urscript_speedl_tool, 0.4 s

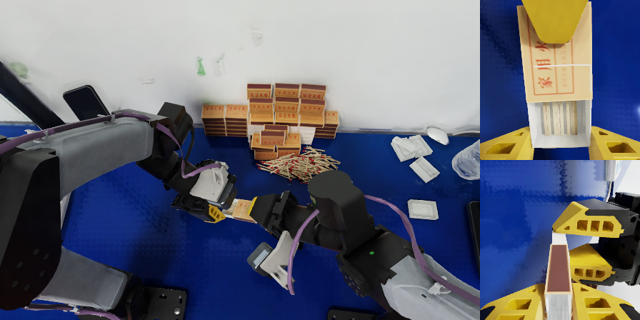R -3 546 161, -79 51 34, -47 -86 20, 14. L -63 578 187, 65 69 -30, -41 -1 -91, 32. Camera 630, -5 89 44, 100 6 0

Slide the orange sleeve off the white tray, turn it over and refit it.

speedl(in_tool([0.000, 0.000, 0.000, 0.00, 0.00, 0.00]), a=5) # right
rq_move(229) # right
speedl(in_tool([0.027, 0.003, 0.005, 0.02, -0.01, -0.01]), a=5) # left
rq_move(179) # left
